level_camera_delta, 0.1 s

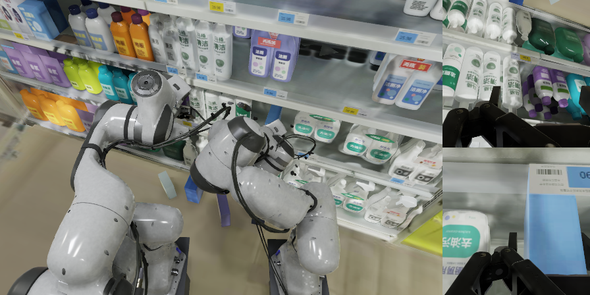R 195 1030 853, 28 68 68, -93 3 36, 67. L -181 726 675, 0 87 50, -100 -2 4, 89. Camera 1559, -3 80 60, 100 3 0

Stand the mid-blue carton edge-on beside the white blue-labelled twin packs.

R496499505502498502459
